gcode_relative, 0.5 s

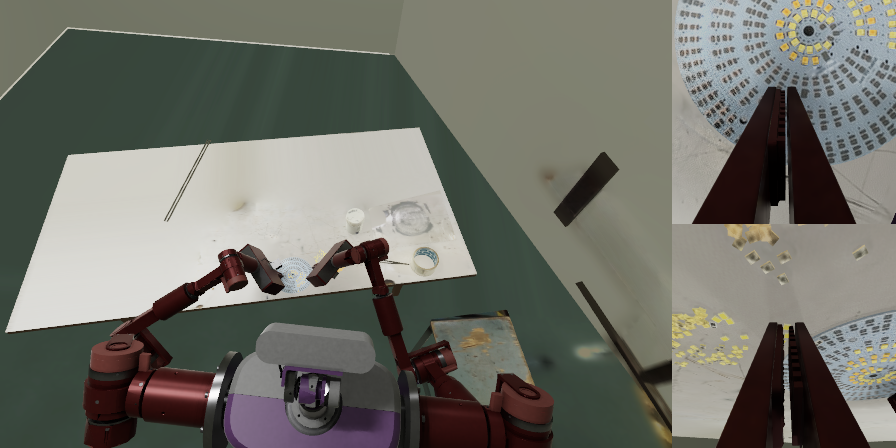R 497 66 16, 26 44 -86, -87 50 0, 2. L 450 189 18, 28 -33 -90, -77 -64 0, 0. Camera -92 -26 1171, 56 3 -83, 10 -99 3

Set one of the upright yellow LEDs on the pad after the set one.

T1 G91 G1 X-3.6 Y4.5 Z7.9 A-0.3 B0.3 C8.1 S0.0
